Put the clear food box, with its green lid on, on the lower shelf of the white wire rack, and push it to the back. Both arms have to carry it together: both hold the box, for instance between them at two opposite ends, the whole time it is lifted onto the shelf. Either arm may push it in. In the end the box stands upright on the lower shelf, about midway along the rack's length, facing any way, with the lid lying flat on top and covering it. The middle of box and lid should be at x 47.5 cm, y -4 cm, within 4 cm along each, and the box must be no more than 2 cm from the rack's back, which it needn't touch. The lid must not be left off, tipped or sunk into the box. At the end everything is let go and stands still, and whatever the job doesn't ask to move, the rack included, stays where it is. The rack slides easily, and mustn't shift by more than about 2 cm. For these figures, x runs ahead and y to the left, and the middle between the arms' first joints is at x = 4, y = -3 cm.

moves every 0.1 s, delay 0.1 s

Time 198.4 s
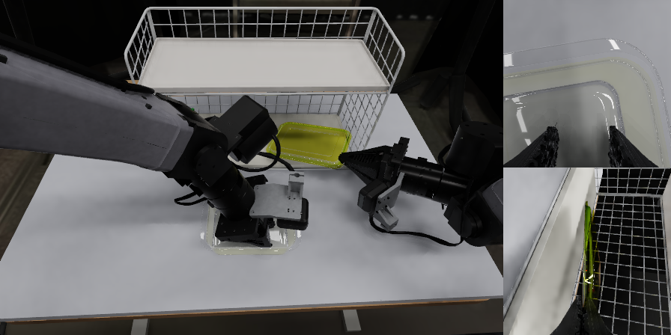C552 R543601332418523553484403517002 L510612306546588490477501403035

hold
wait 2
R500501497497501499498 L496497502499498501500
R500502495494501498498 L493495503498497502500
R500496490493502497498 L491490504497495502494
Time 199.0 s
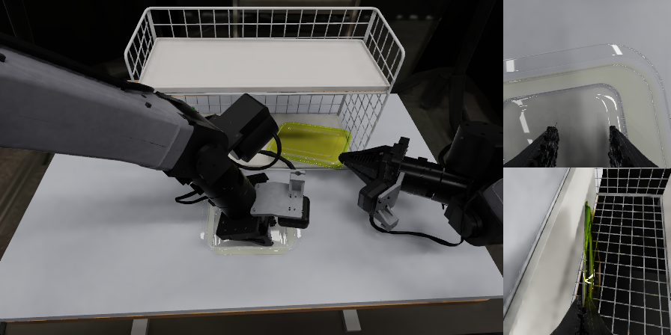C552 R543601332418523553484403517002 L511611306546588490477502403035

R498492486492502497498 L487487504496493503494
R497492481492501498498 L484482500494491502489
R496497476490501499498 L483479496493490501492
R497504466486500500498 L484474496494489498489
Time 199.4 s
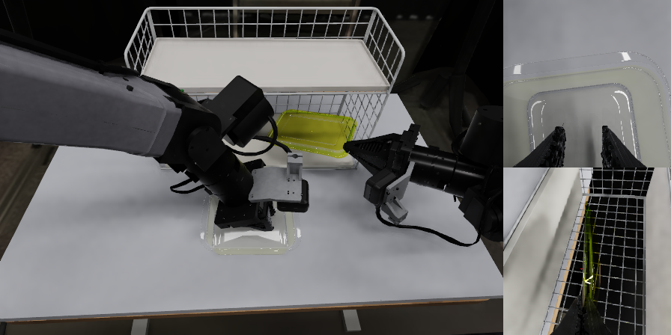C552 R542591330419522554484403515002 L510605309549587494482503402025

R497506459484498501498 L487471497495489495492
R497503456484497502498 L486474497496489492490
R497504456483496503498 L484480495495489490494
R497505460478496507498 L476489491494489488495
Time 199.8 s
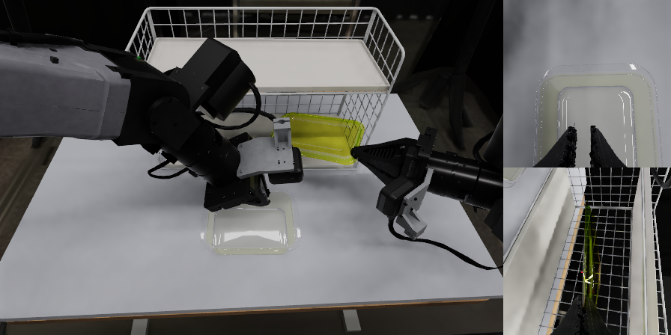C552 R541585320418522553486403518002 L507592312556583503494508401011

R497506466474496510498 L472493491494489486500
R498507470464496515498 L469495492495489483500
R499506473457496520498 L469494493497489482500
R500506477451497523498 L472498492498491482495
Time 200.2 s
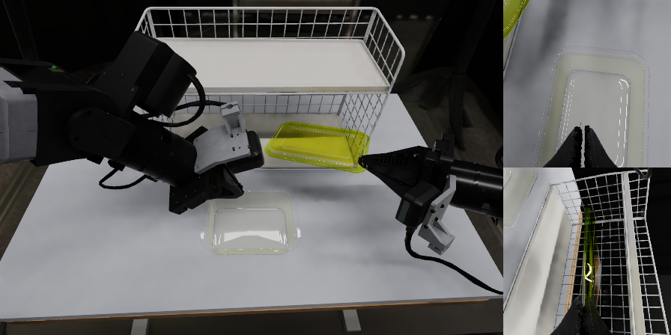C552 R541580312414521547496406534002 L495587312566575511509507401006

R500504482447497525498 L476500492499493484495
R499503485447498524498 L478504492500494485500
R498502488448498522498 L478507491501495486500
R497502491447499521498 L479508491501495488500
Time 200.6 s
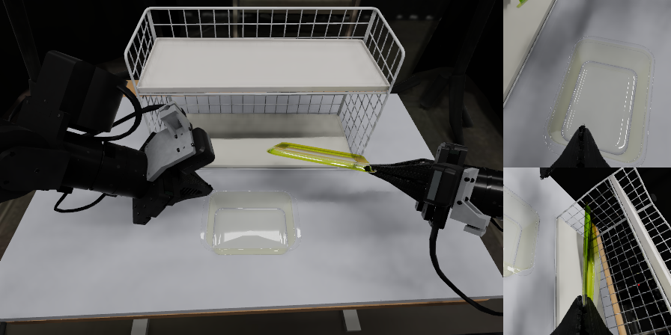C552 R541578308410519539514426566002 L485586311573565520520507402000

R497501493447500520498 L480509491501496489500
R496499495446500519498 L486509491500497491500
R496498496446501518498 L489511491498498493500
R495498497446501517498 L495511491497500496500
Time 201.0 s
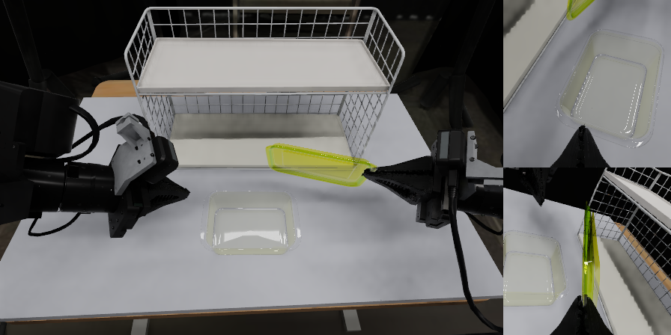C552 R541577307407518532525469592002 L477587310576558529529509405000

R495499496445501517498 L498511492495500498500
R494499496446500516498 L500511492495501499500
R493497497447499516498 L500511492495501499500
R492497498447498515498 L500511492495501499500
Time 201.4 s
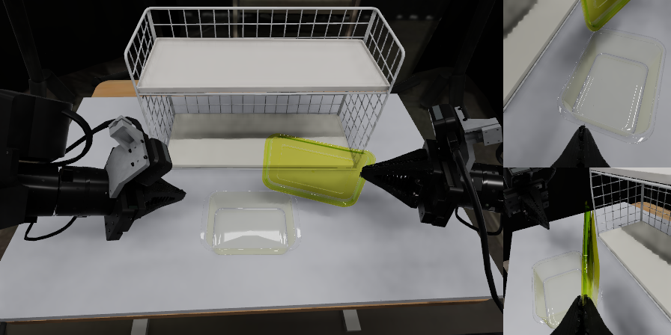C552 R541575309405517526530528591002 L475588310577556530531509405000

R490498498446497515498 L500511492496501499500
R486500498445497514498 L500511492495501499500
R483502498445496513498 L500510493496501499500
R481504499450495511498 L501506495497501499500
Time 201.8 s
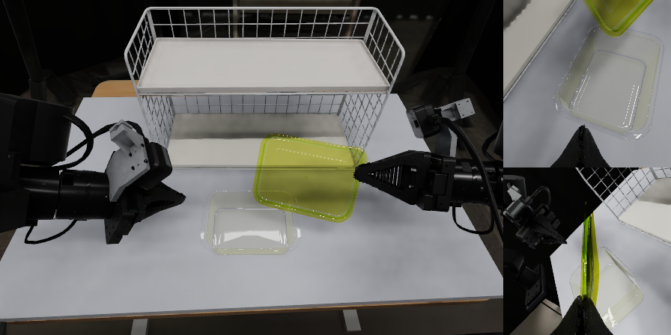C552 R539577312403515520525571566002 L475589309577557530531508405000

R481505501454494509498 L501504497
R481504502465493507498 L500502499
R480503502474492506498
R479506501481491505498
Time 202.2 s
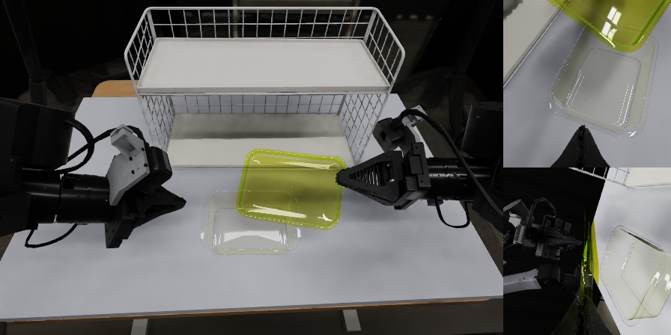C552 R534582314401514509515597519002 L475590308578557528530505405000

R478509501486491505498
R479511501490490505498
R479511501492490504498
R482509501497489504498
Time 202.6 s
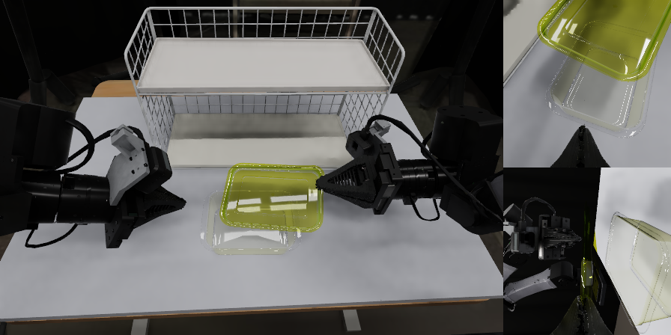C552 R527588316401511500511599499002 L475590308578557527530505405000

R485508500501489503498
R488511498501490502498
R490514496500491501498
R492514496499493501498
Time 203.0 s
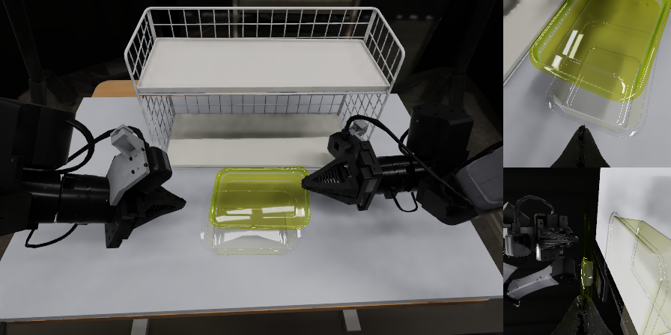C552 R523591318401510493510599496002 L475590308578557527530505405000

R494512498500495501498
R496508497501496501498
R497504496502496501498
R497503495501496501498
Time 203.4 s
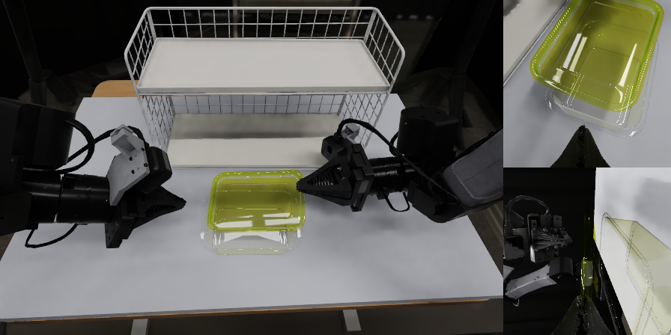C552 R522594319401510491510599494002 L475590308578557527530505405000

R497504495501496501498
R498504494501496501498
R498504494501496501498
R498504494501497501498
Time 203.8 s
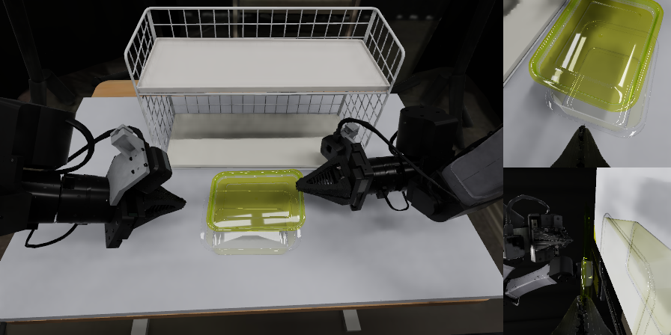C552 R522594319401510490510599494002 L475590308578557527530505405000

R499503496
R500501498
hold
hold
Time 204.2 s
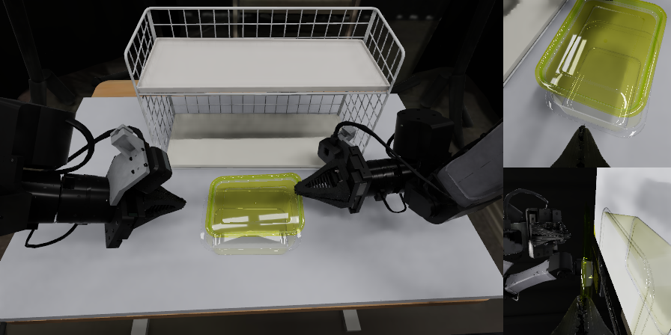C552 R521594318401509488509599495002 L475590308578557527530505405000

hold
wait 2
R499502499500499500498
R498503498501498500498
R497505496502498500498
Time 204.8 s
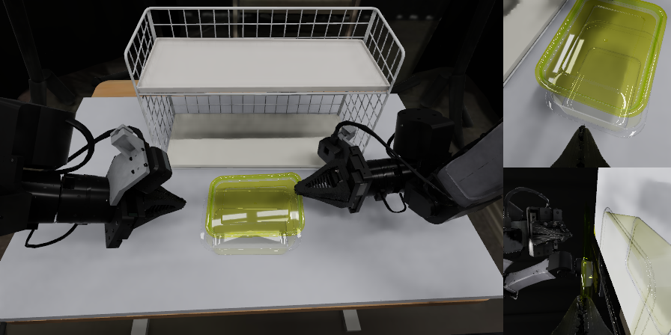C552 R521594318401509488509600497002 L475590308578557527530505405000

R496505496502497500498
R496506497
R496507498
R497507500
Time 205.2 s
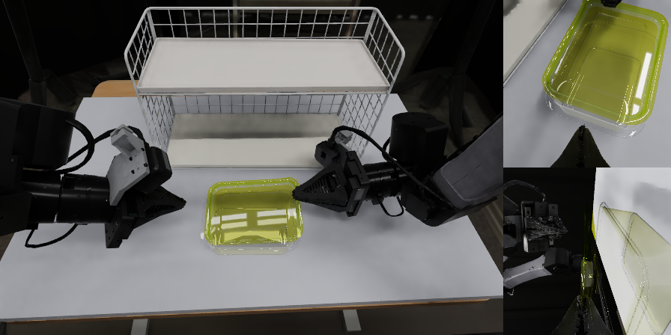C552 R520596317401509485509600498002 L475590308578557527530505405000

R497507501500499500498
R498505501
R498505501499500500498
R498502501
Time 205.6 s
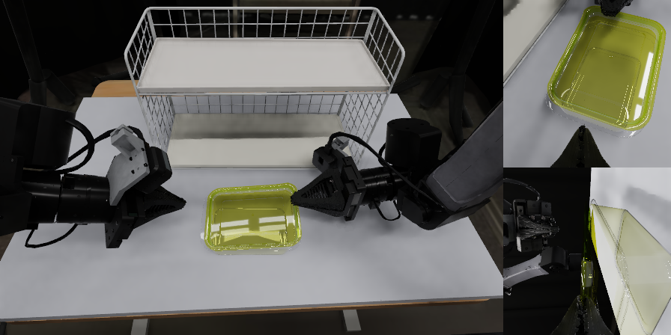C552 R520599316402509485510599497002 L475590308578557527530505405000

hold
hold
hold
hold
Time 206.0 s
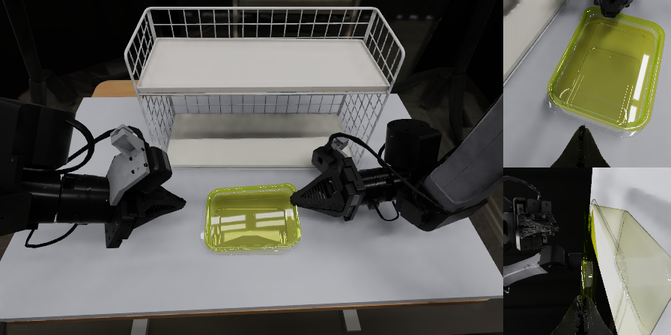C552 R520599316402509484509600499002 L475590308578557527530505405000

hold
hold
hold
R500500502
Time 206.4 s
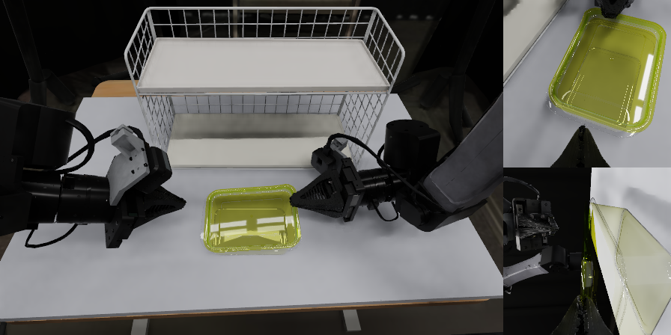C552 R519600316402509484509599497002 L475590308578557527530505405000

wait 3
R500500502
R499500503
R499501503500501501498
R499502502
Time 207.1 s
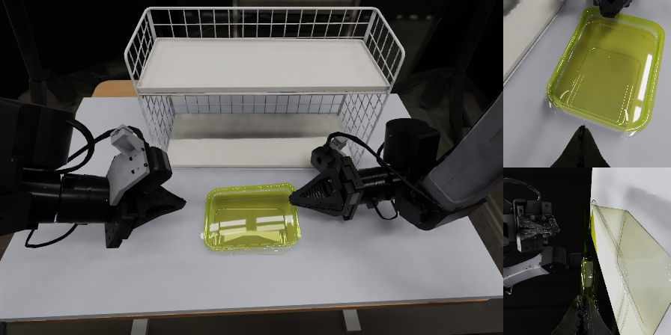C552 R519599317402509484509600497002 L475590308578557527530505405000

R500503501
R500501501
R500502500
R501503500
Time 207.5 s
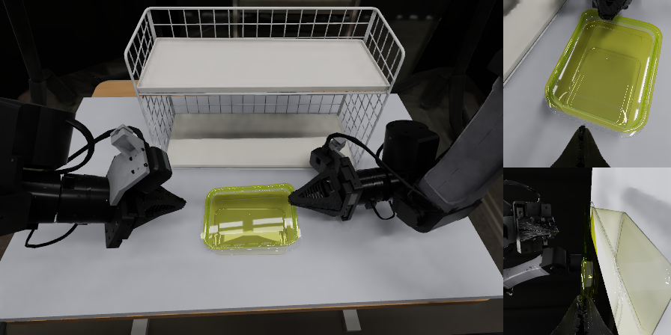C552 R519600317402508484508600496002 L475590308578557527530505405000

R501503500
R501503499
R501503499
R501503499
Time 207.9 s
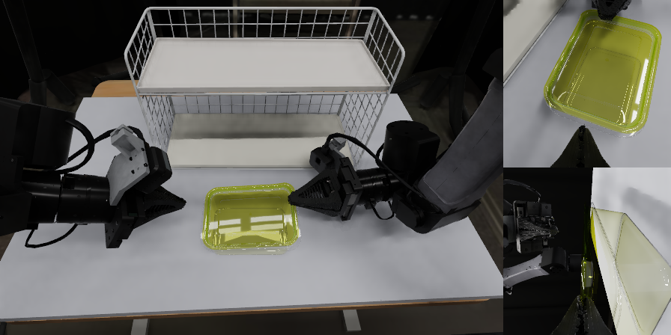C552 R519600317402507484508600497002 L475590308578557527530505405000

R501503499
R501503499
R501503499
R501503499
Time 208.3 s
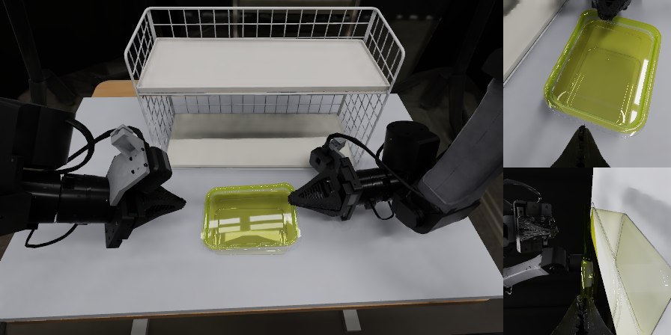C552 R519600317401507484508600498002 L475590308578557527530505405000

R501502499
R501502499
R501502499
R501502499
R501502499
R501502499 L507504503501500499500
R501502498 L513507506502499498500
R501502498 L521512506503499497500
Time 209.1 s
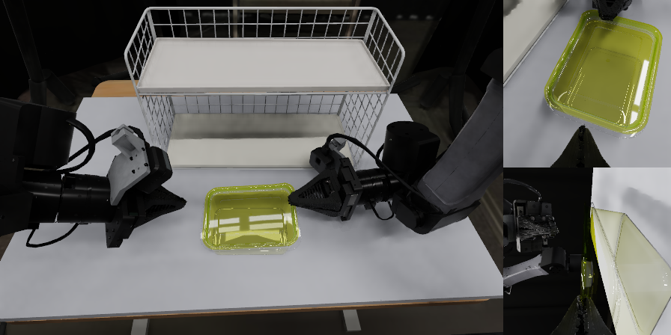C552 R519600317401507484508600498002 L476591308578557527530504405000

R500502497 L526514505504500496500
R500502498 L523511506504500495500
R500502499 L519507508505499495500
R500502499 L515502509506499496500
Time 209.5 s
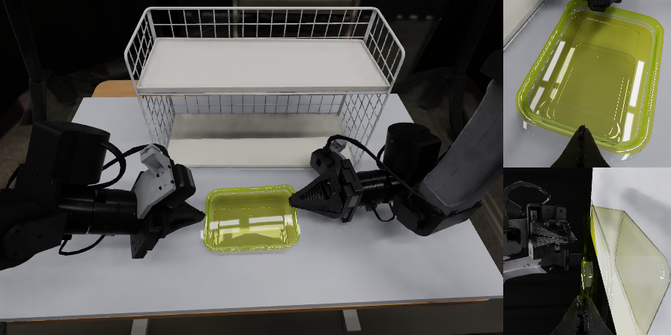C552 R519600316401507484508600497002 L482598307579556524527502404000

R500502499 L513500508506500496500
L510501506505500497500
L507502504504499498500
L505503501503499499500
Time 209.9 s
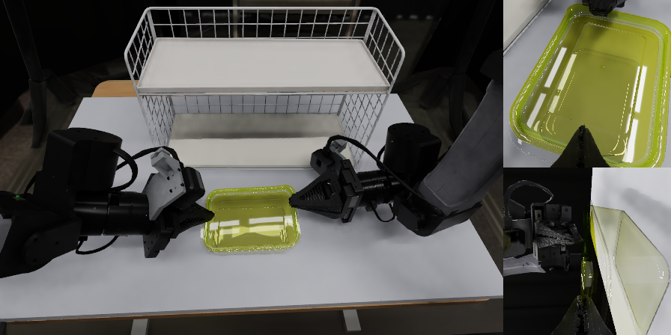C552 R519601316401507485508600497002 L485600309581553525527504404000

L503505499
L502505499
L501504499
L501504499
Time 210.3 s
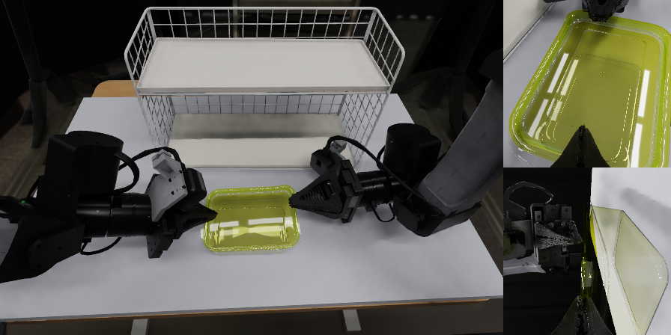C552 R519601316401508485508600497002 L486600309582551526527506404000

L501504499
L501504499
L500504499
L499504498
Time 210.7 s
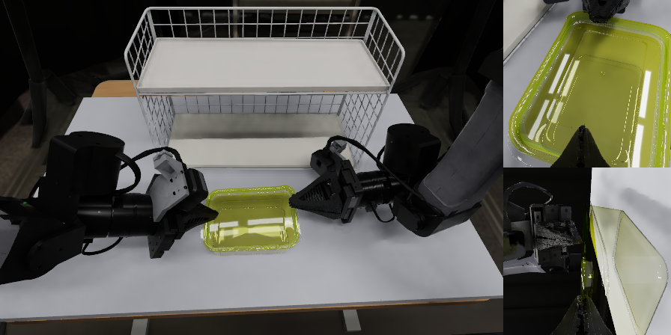C552 R519601316401508485508600497002 L486600309582551527527506404000

L499504498
L499504498
L499504498
L499504498
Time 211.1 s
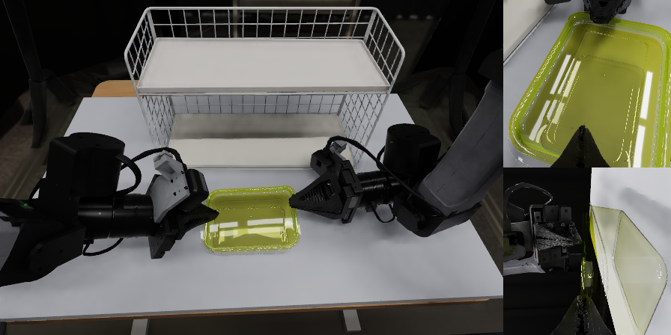C552 R519601316401508485508600497002 L486600309582551527528507404000

L499504498
L499504498
L498504498
L498505498
R499499500500500500514 L498507498
L497508498
R499498501 L496508498
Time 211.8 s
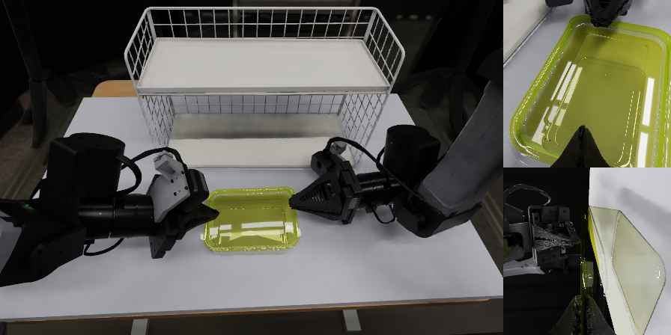C552 R519601316401508485508600496010 L487600309582550528528507404000

R499498501499500500493 L496508497497500502500
R500499501499500500494 L496508497497500502500
R500498501 L496509496496500502500
R501496501 L495509497496500502500
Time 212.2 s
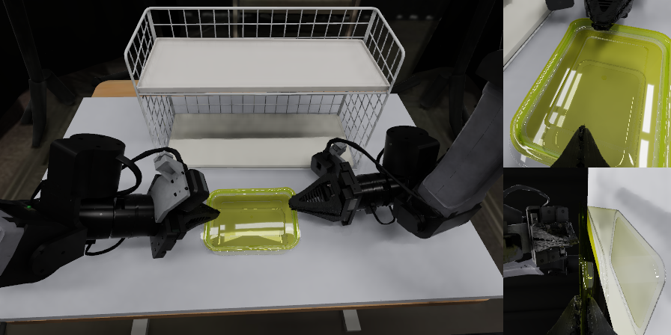C552 R519602316401508486509599495006 L487600309582549528528508404000

R502496501501500500500 L495509497496500502500
R504496501501501500500 L496508496496500502500
R506496501501502500500 L496508496496501503500
R507497502501503499500 L496508495496500503500
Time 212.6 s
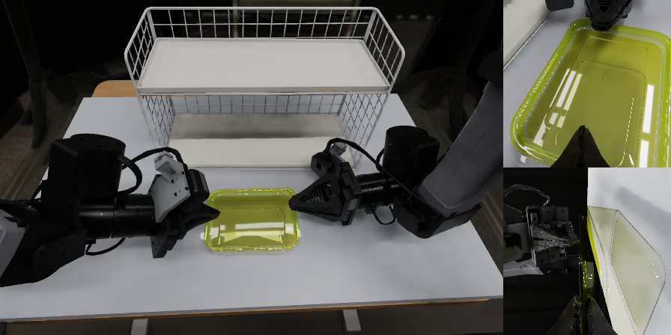C552 R519602316401509486509599495006 L487600309583549528527508404000

R509497502501504499500 L496508496496500502500
R510497501501505499500 L496507496497500502500
R512497502501506499500 L496507496497500502500
R513498503501507498500 L496507496497500502500
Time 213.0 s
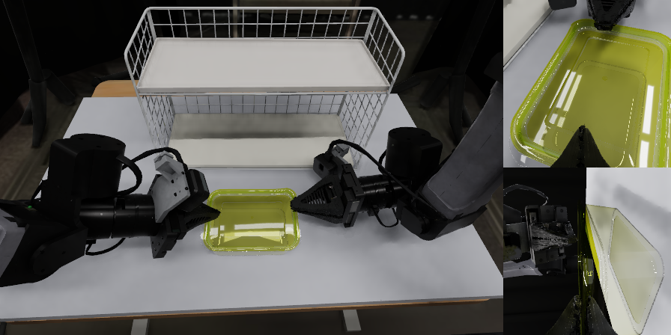C552 R520602315401510487510599495006 L487600309583549528527508404000

R513498505502507497500 L497507497497500502500
R514498505502508496500 L497507497497500502500
R515497505502510495500 L497507497497500502500
R514496505502509495500 L497507497497500502500
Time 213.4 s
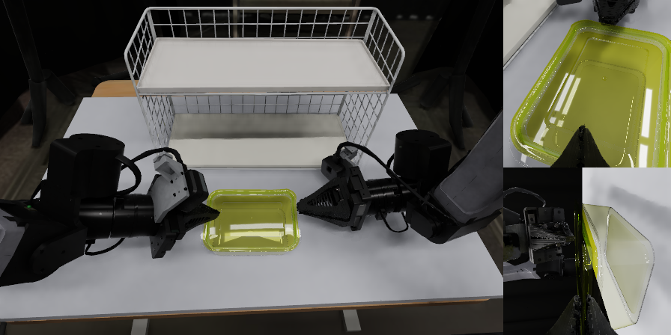C552 R523602314401513492513599494006 L487600309583549527527508404000

R512493505503508496500 L498506497497500502500
R508490508505505499500 L498506497497499502500
R506491507505504500500 L498506497497499502500
R504492508505502501500 L498506497497499502500
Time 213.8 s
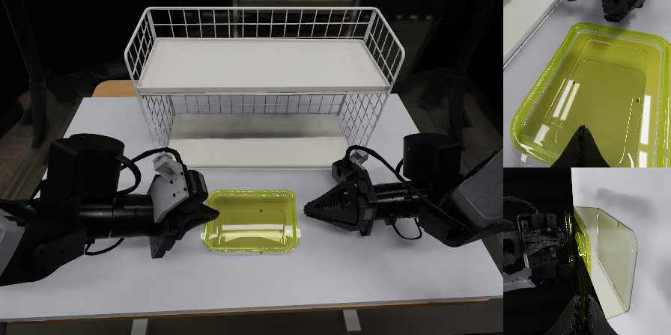C552 R526603314402518498518598490006 L487600309583549527527508404000

R504490507506502501500 L498506497497500502500
R503489508507502502500 L498506497497500502500
R503488508507502502500 L498506497497500502500
R502489507507501502500 L498506497497499502500
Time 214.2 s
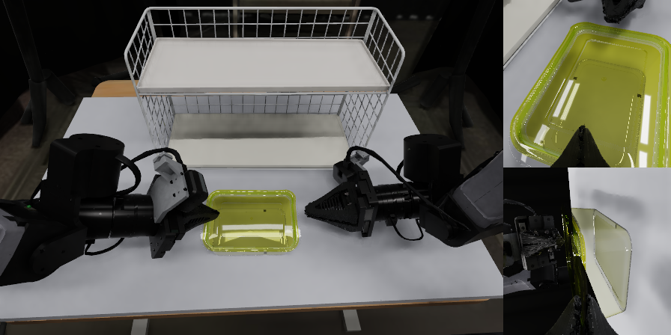C552 R526603314402519499519598489006 L487600309583549527526508404000

R501491505506500502500 L498506497497499502500
R500494503504500501500 L498506497497499502500
R500496501503499501500 L498506497496500502500
R500497501 L498506496496500502500
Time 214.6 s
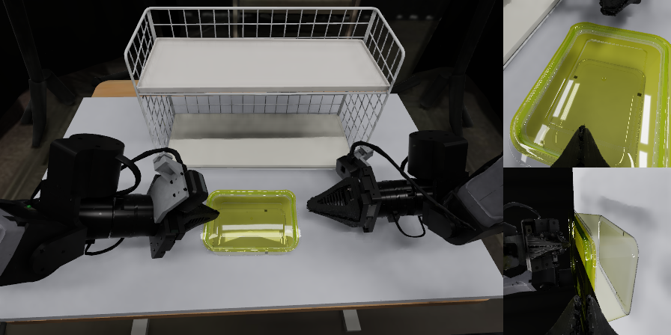C552 R527602315402518500518598492006 L487600309583549527526508404000

R500498501 L498506496496500502500
L498506497497499502500
L498506497497499502500
L498506497497499502500
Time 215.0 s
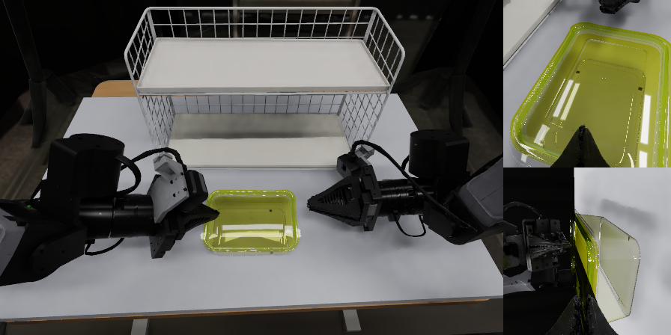C552 R527601315402518501518598494006 L487600309583549527526508404000

L498506497496500502500
L498506497496500502500
L498506497497500502500
L498506497497499502500
L498506497497499502500
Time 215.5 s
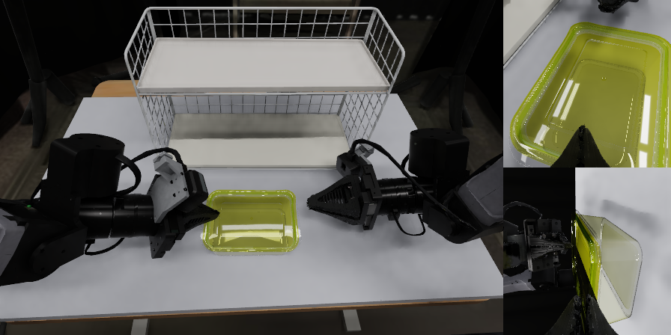C552 R527601316402517501517598495006 L487600309583549527526508404000

L498506497497499502500
L498506497496499502500
R501502499503502498500 L498504496495499502500
R503503498507504496500 L497502495494499503500
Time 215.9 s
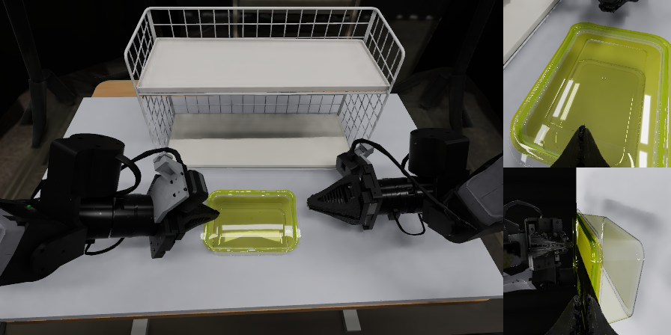C552 R527601316401517500517598496006 L487600309583549527526508404000

R505501496514506493500 L497498495494498504500
R507501493519509490500 L496494496494498504500
R508504492523510487506 L494491496495495504514
R508507492525511484506 L493487497496493504507
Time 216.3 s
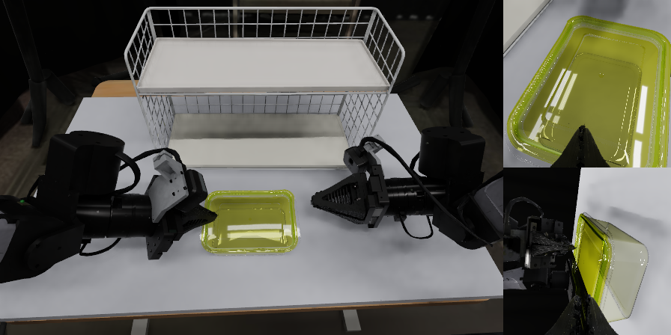C552 R528597314402519505519598508006 L486600308581552525527505404000

R506511490528510480510 L490485496498489504507
R505513489530509476507 L489482498500486504500
R506515489534508472517 L492483497501486503517
R507518490536508468514 L494482498503485501514
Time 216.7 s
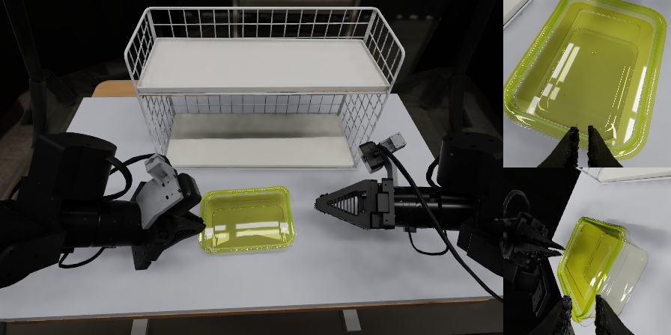C552 R528592309406527520533585542022 L481601304573562528536500407013

R508521491534508466520 L496481500504485500525
R509523493532509465513 L498479501506485499519
R510527496528509465519 L502475505508485497524
R509527499526509466513 L505473507509486495516
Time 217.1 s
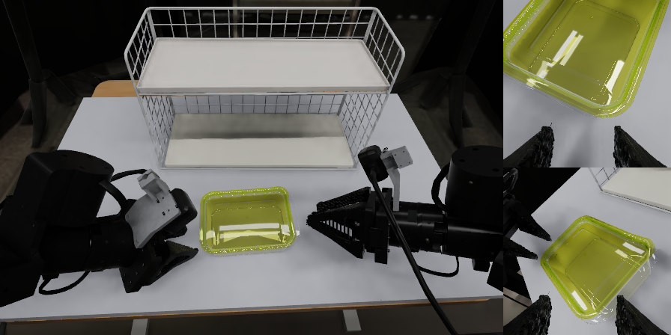C552 R524588302412536531547556568045 L477602299564570532545500411041

R506524501525509468519 L507474509509486493521
R501515503525508472513 L509474510510486491514
R498505506521507480513 L512473511511490490513
R497500509516507487506 L516470511512493488507
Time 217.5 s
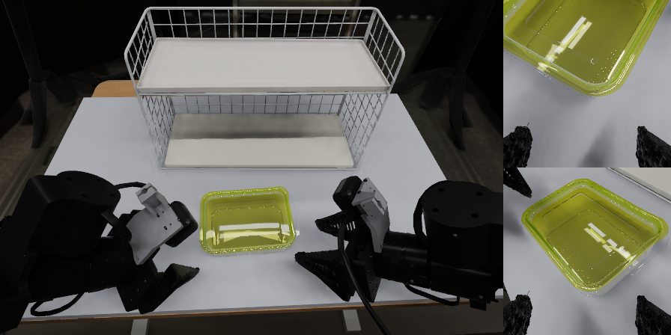C552 R521595293424552539556521580071 L476604295556574537553502415071

R501500512511508492500 L517467515512495487500
R503499511507507495500 L518466516512496486500
R502495511506507498500 L518464517511497486500
R501495509505506499500 L519464517511498486500
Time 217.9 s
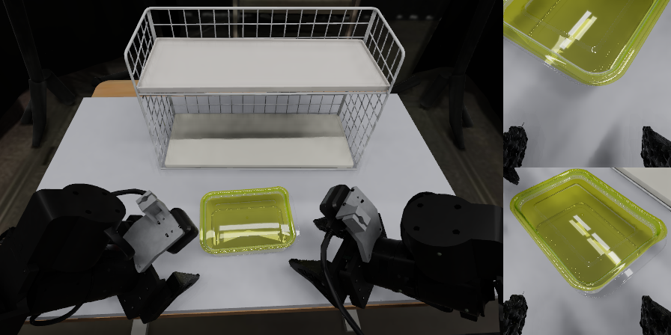C552 R520597293430556545558509581076 L475606294553575540556504417075

R501495508504505499500 L519464516511499486500
R500496507503505499500 L520464516512499485500
R500496506503504500500 L519464516511499486500
R501498504502503500500 L518467515511499487500
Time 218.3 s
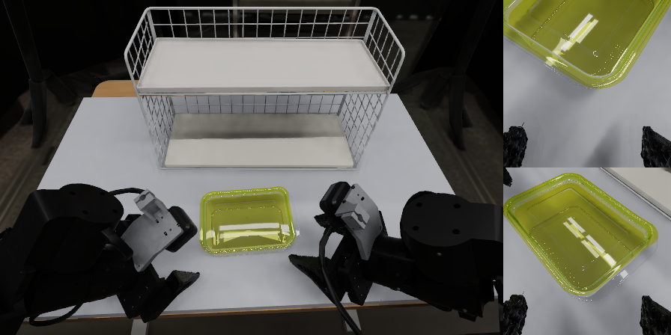C552 R520596295431555548561507579076 L475604294554573541557503418075

R501499503 L515473514509500490500
R500499502 L514476512508500491500
L511480510507500493500
L509483508505500494500
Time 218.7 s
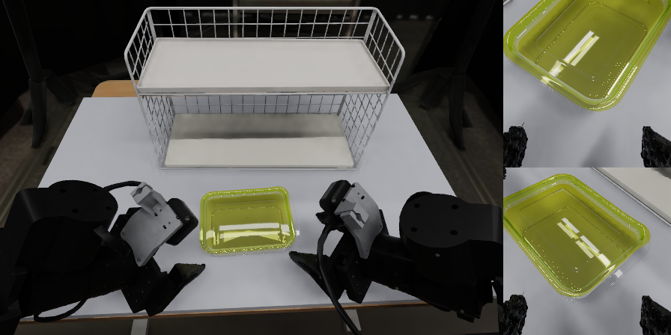C552 R520596296433555550562505578076 L477600296558568545558504419075

L506488506504500496500
L504493503
L501498501
hold
